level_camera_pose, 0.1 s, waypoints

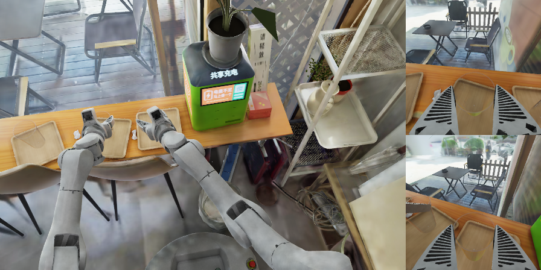R -226 1058 665, -44 56 71, 85 0 52, 89. L -424 1057 641, -22 66 71, 95 0 30, 89. Camera 1182, 0 88 48, 100 0 0
R443765416456556571585500552089 L394764410478566571595500530089

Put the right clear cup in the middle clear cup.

R443764416456556570585501552087 L394764410478566572596500530088
